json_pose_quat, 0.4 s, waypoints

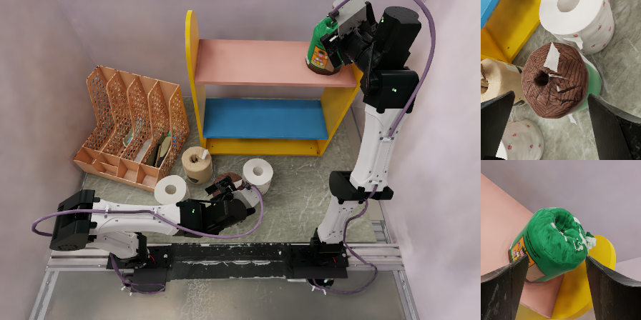R 427 -280 553, 96 24 -11, 26 -76 59, 65. L 169 0 162, 78 -40 -48, -61 -60 -51, 85. Camera -175 -5 946, 52 -3 -86, -1 -100 3
{"right": {"position": [0.427, -0.280, 0.553], "rotation": [0.130, 0.675, 0.318, 0.653], "gripper": 0.065}, "left": {"position": [0.169, 0.000, 0.162], "rotation": [0.038, -0.735, 0.445, -0.510], "gripper": 0.085}}

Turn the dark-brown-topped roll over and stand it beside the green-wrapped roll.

{"right": {"position": [0.417, -0.281, 0.562], "rotation": [0.125, 0.669, 0.319, 0.660], "gripper": 0.066}, "left": {"position": [0.169, 0.001, 0.162]}}
